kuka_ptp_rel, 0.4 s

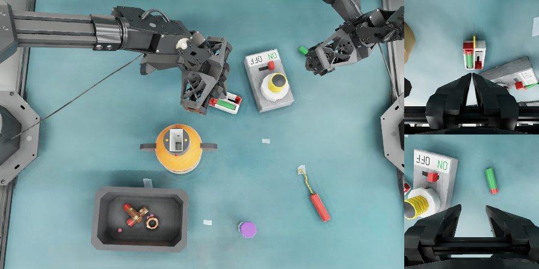R joints -37 -13 52 11 27 16, 159 -229 73, 10 31 -95, 47 -85 -23, 40. L joints 18 21 10 -24 40 -125, 87 -18 68, -16 -40 -90, 93 -37 0, 0. Camera -151 35 781, 20 -2 -98, 0 -100 2

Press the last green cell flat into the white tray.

R: PTP_REL {A1 -0.58, A2 5.29, A3 -5.46, A4 -8.75, A5 4.83, A6 -6.11}
R: GRIP(40.3)
